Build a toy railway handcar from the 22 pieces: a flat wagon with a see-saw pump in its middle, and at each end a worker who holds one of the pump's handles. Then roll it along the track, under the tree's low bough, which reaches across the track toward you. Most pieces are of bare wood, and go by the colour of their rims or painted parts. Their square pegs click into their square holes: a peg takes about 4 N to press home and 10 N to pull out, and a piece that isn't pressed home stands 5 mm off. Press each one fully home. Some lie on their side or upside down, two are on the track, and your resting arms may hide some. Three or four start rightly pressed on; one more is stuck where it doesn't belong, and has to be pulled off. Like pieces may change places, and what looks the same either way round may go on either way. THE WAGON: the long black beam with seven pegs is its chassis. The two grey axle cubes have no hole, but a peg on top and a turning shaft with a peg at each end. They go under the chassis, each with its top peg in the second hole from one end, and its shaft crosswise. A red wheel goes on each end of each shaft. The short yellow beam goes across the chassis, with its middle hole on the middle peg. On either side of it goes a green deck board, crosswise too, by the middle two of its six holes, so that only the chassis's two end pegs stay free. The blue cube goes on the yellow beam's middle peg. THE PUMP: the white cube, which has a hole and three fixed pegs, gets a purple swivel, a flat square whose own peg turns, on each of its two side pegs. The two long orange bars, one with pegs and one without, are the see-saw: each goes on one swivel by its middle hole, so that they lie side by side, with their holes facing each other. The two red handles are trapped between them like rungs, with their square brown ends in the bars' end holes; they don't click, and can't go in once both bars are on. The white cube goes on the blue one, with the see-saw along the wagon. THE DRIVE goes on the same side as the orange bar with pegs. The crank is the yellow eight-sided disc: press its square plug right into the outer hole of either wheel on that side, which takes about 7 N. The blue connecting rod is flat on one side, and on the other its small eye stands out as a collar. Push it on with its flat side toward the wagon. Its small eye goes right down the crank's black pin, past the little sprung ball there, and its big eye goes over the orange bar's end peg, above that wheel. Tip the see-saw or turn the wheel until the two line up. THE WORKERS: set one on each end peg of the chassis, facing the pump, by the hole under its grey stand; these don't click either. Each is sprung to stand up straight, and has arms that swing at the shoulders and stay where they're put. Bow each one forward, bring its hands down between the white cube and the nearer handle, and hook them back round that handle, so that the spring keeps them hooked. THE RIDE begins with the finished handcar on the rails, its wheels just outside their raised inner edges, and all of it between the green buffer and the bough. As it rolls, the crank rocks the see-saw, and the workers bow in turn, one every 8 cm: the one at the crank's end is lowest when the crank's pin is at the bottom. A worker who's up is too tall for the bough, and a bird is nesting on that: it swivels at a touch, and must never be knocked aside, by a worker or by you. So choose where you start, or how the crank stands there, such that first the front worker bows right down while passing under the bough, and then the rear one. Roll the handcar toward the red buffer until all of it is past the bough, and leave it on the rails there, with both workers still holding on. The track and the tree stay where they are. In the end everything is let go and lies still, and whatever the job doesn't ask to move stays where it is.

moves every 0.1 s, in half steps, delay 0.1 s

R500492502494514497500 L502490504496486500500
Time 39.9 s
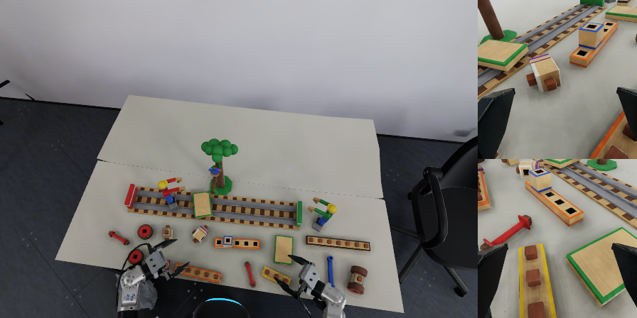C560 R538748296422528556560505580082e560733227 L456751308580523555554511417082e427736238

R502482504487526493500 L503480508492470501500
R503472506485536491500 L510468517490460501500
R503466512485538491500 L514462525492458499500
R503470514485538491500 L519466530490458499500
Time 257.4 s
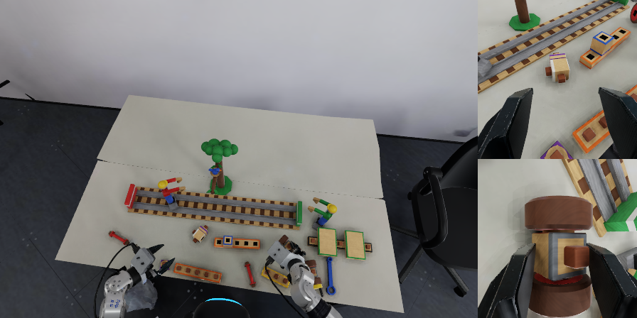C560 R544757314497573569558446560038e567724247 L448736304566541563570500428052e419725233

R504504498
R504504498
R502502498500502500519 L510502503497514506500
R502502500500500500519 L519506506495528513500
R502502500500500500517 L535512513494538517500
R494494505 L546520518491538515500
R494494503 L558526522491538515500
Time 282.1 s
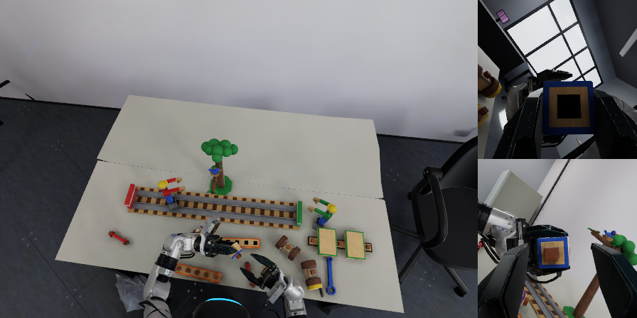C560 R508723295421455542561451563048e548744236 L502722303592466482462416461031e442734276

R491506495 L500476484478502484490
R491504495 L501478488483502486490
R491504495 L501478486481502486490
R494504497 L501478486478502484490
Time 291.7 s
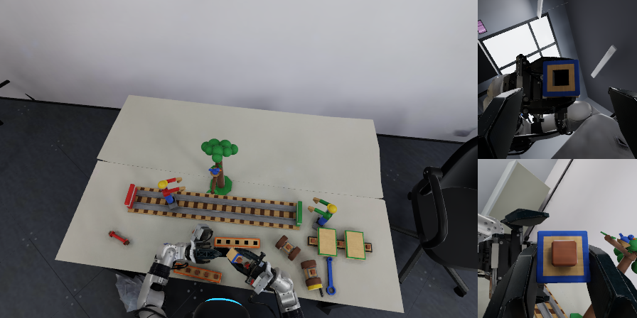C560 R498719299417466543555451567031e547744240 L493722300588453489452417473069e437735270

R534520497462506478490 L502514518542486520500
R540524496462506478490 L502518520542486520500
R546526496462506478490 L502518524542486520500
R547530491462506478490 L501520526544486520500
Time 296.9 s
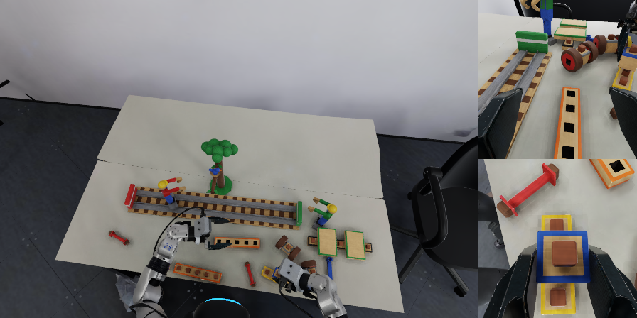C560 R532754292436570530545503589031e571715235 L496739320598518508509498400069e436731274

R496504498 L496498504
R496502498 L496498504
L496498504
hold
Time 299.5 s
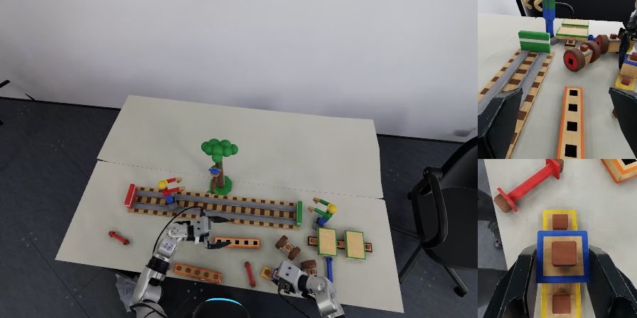C560 R532758291435570530544502590031e571717235 L495739321598518509510499400069e435731274

R509522489489504495490
R511522487489504495490
R509522487491504495490
R509520489491504495490
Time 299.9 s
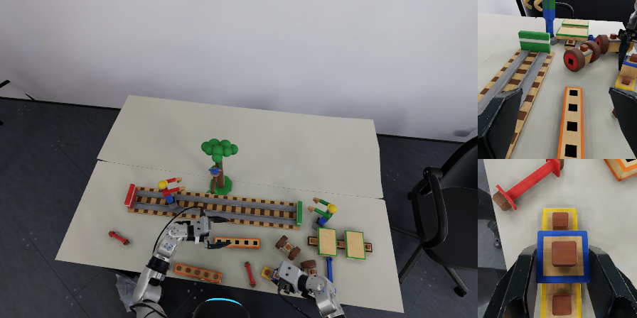C560 R532758291435570530544502590031e570718235 L495739321598518509510499400069e435731274

R509518489492504497490
R511520489492506497490
R509520489492506497490
R509518489492504497490
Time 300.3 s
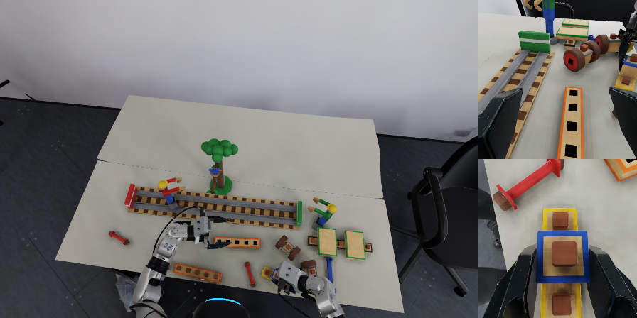C560 R532758291435570530543502590031e570718235 L495739321598518509510499400069e435731274

R509518489489504495490
R509518489490504497490
R509520489490506497490
R509518489490506497490
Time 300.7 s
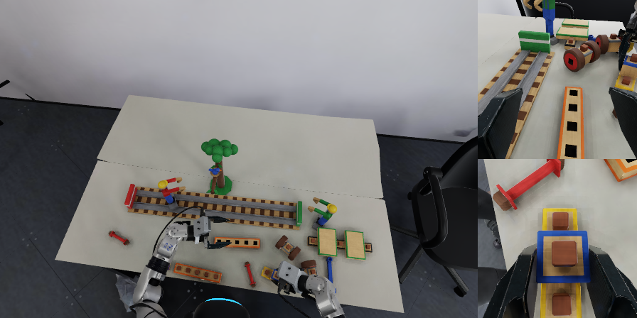C560 R532758291435570530543502590031e570718235 L495739321598518509510499400069e435731274

R509518489490506497490
R509518489490504497490
R509520489490504497490
R509520487490506497490
R509518489492506497490
R509518489491506495490
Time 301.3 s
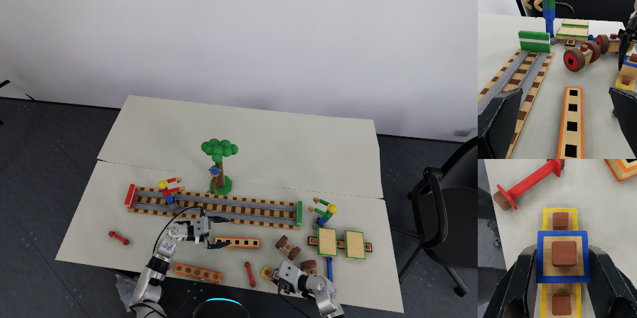C560 R532758291435570530543502590031e570718235 L495739321598518509510499400069e435731274

R509520489489506495490
R509520489489506495490
R509520487490506497490
R511520489490506497490
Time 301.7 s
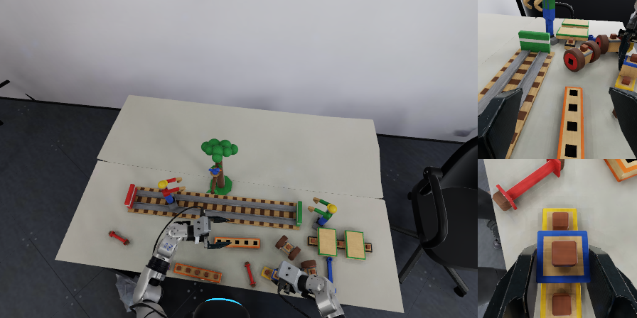C560 R532758291435570530543502590031e571717235 L495739321598518509510499400069e435731274

R507506491492506497490
R505492493490506497490
R504474496490506497490
R500458502492504497490
R511432515498514500490
R527414528500528502490
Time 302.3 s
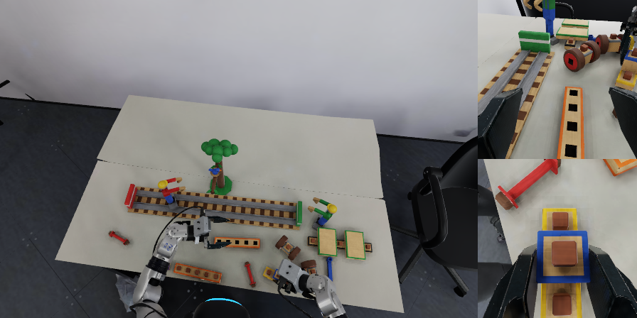C560 R533753291439574529548505588031e572714235 L495739321598518509510499400069e435731274

R550420535502540502490
R562428540504544502490
R570446541504546502490
R576454543504548500490
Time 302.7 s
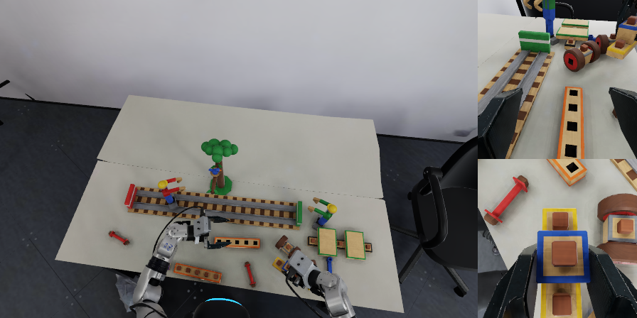C560 R543741297447573543567505574031e573709234 L495739321598518509510499400069e435731274

R553470529502534502490
R557474527502532500490
R563476532502536500490
R555480529502530500490
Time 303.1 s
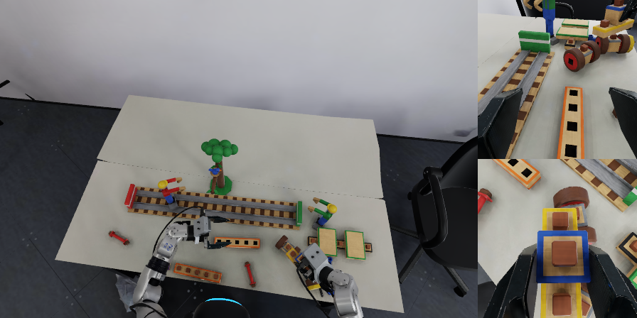C560 R553738302458573554581504558031e573708235 L495739321598518509510499400069e435731274

R557484529502532500490
R565486530502536500490
R557488525502530500490
R561496524500530500490
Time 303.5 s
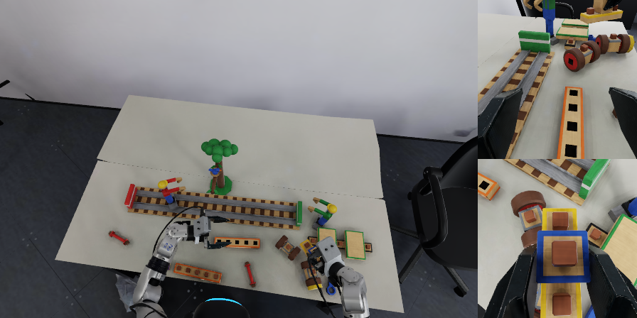C560 R563735307469572562591503541031e573708237 L495739321598518509510499400069e435731274

R567498530500534500490
R561498526500530500490
R562508522498532500490
R569512525500536498490
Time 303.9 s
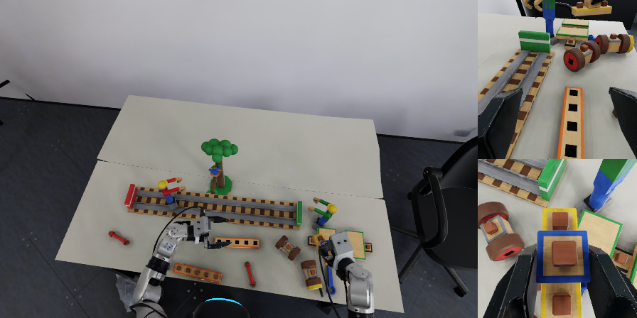C560 R572736311479572567597504526031e573709240 L495739321598518509510499400069e435731274

R563510524500532498490
R562522520498532500490
R564526520498530498490
R562528522500530498490
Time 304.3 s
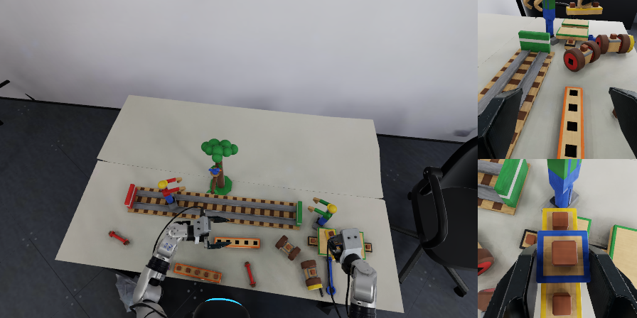C560 R582739316492571570600505507031e572710244 L495739321598518509510499400069e435731274

R543518512500520496490
R531520507500516496490
R523520508500512498490
R521522510502512498490
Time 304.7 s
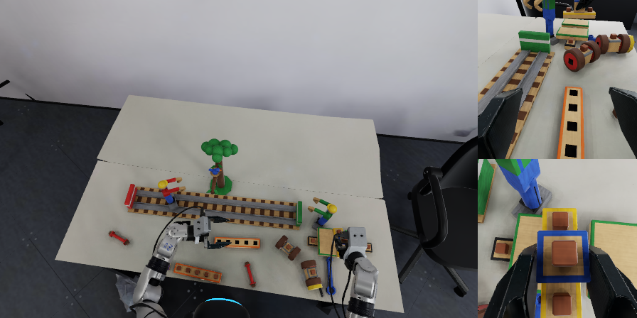C560 R587743318499572570600504497031e572713247 L495739321598518509510499400069e435731274

R521516508502512498490
R517512506502510498490
R515508507502508498490
R513506507502506496490
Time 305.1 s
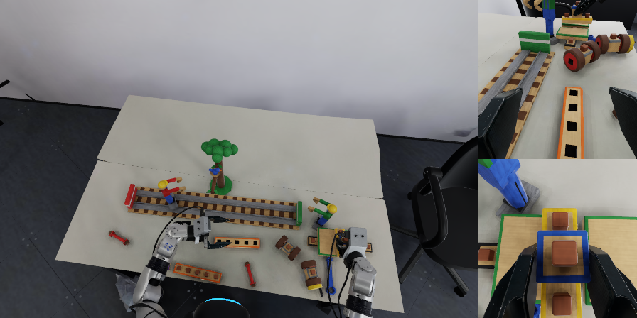C560 R590747319503572570599504491031e571715248 L495739321598518509510499400069e435731274

R513506507502506496490
R513506507502506498490
R511502507
R507498505
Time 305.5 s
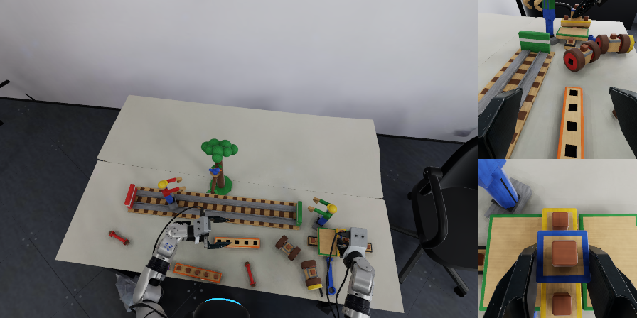C560 R591749319506572569599504488031e570716249 L495739321598518509510499400069e435731274

R502494504
R502494504
R502492504
R502492504
R502492504
R502492504
R502492504
R500492504
R500492504
R500492502
R500494502
R502494502
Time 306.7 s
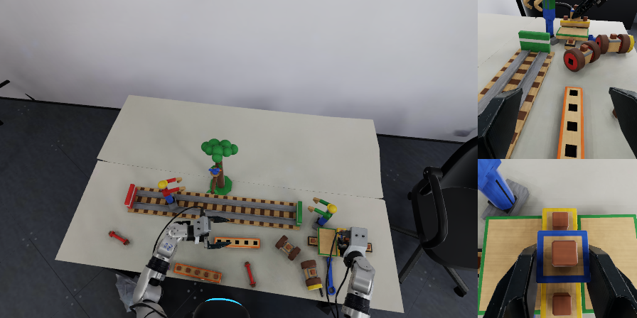C560 R591749319506572570599503487031e570716249 L495739321598518509510499400069e435731274

R502494502
R502494502
R502494502
R502494502
R504494502504500496490
R506496501505500493490
R504496502505500493490
R502494504
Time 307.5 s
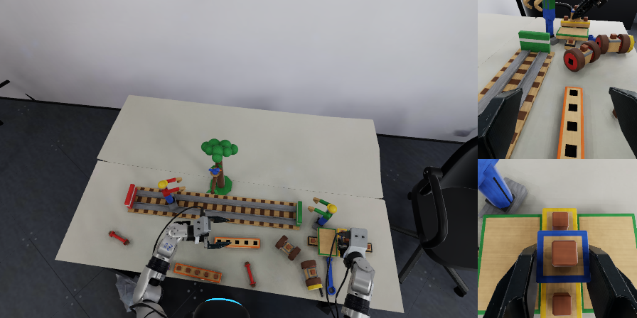C560 R592750319508571570599502487031e570717248 L495739321598518509510499400069e435731274

R500492504
R502494502
R502494502
R502496502
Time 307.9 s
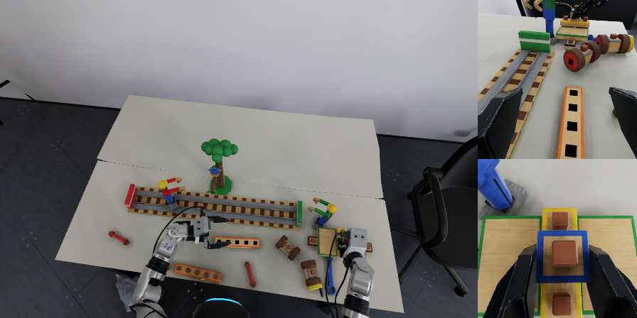C560 R592749319509570571599501487031e570717248 L495739321598518509510499400069e435731274

R502494502
R502494502
R500494502
R502494502
R502494502
R502494502
R502494502
R502494502
R502494502
R500498502
R500502502500500498490
R500504502
R500508502
R498510500
R498510500
R498508500
